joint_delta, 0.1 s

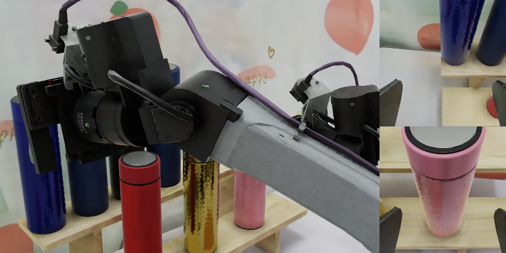R joints 46 49 35 1 41 8, 280 -97 239, 98 7 -16, 7 -100 1, 86. L joints 31 49 72 -39 25 7, 258 306 371, 96 8 -25, 9 -100 1, 84. Camera -326 531 631, 76 -54 -36, -58 -81 0

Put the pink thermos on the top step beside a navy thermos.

R423596564504411502501 L500500500500500500501
